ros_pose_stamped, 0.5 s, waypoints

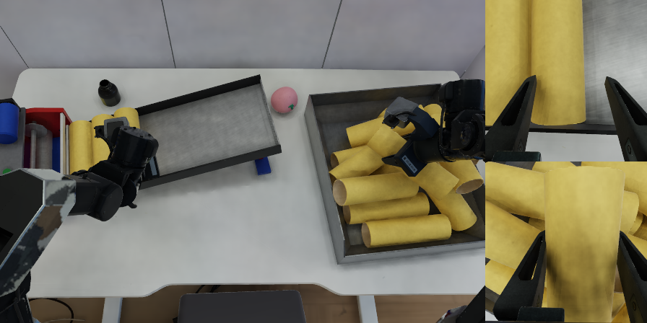R 385 -321 160, 42 26 -87, 70 -70 13, 54. L 399 212 107, 69 11 -72, 18 -98 2, 62. Camera -7 3 863, 47 -2 -88, -2 -100 1
right_pose: {position: {x: 0.3846, y: -0.3207, z: 0.1604}, orientation: {x: -0.887, y: -0.385, z: -0.253, w: 0.039}}
right_gripper: {position: 0.0536}
left_pose: {position: {x: 0.3993, y: 0.2116, z: 0.1072}, orientation: {x: -0.923, y: -0.088, z: -0.374, w: 0.024}}
left_gripper: {position: 0.0621}

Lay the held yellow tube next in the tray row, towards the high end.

right_pose: {position: {x: 0.4057, y: -0.2154, z: 0.2563}, orientation: {x: -0.901, y: -0.169, z: -0.390, w: 0.084}}
right_gripper: {position: 0.0416}
left_pose: {position: {x: 0.3613, y: 0.0673, z: 0.1898}, orientation: {x: -0.867, y: 0.001, z: -0.484, w: -0.123}}
left_gripper: {position: 0.0782}
